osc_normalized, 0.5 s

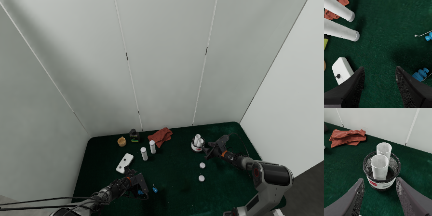R 381 -259 129, 74 44 -51, 51 -86 -1, 51. L 245 183 91, 52 -24 -82, -83 -34 -43, 50. Camera -80 37 975, 70 -4 -71, -8 -100 -3

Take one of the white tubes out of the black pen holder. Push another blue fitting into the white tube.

[0.000, 0.000, 0.000, 0.000, 0.000, 0.000, 0.00, -0.154, -0.029, -0.034, 0.427, 0.248, -0.285, 0.00]
